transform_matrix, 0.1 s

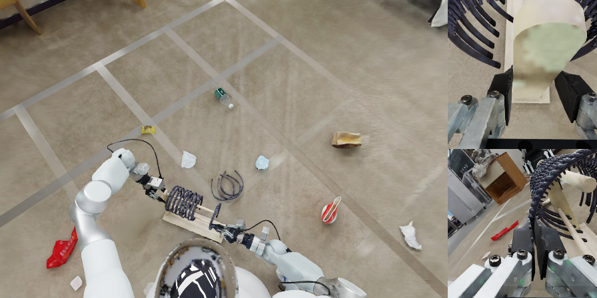R 325 4 229, 34 94 -1, 74 -27 -62, 4. L 456 232 164, -33 -56 -76, -93 34 16, 38. Camera 57 -30 1510, 45 0 -89, 3 -100 2
right matrix: 0.584 0.736 0.343 0.325 -0.209 -0.273 0.939 0.004 0.784 -0.620 -0.006 0.229; gripper: 0.004
left matrix: -0.165 -0.929 -0.332 0.456 -0.757 0.335 -0.561 0.232 0.633 0.158 -0.758 0.164; gripper: 0.038

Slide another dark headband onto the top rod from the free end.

right matrix: 0.521 0.782 0.343 0.337 -0.157 -0.307 0.939 0.029 0.839 -0.543 -0.037 0.215; gripper: 0.000
left matrix: -0.165 -0.929 -0.332 0.456 -0.757 0.335 -0.561 0.232 0.632 0.159 -0.759 0.164; gripper: 0.000
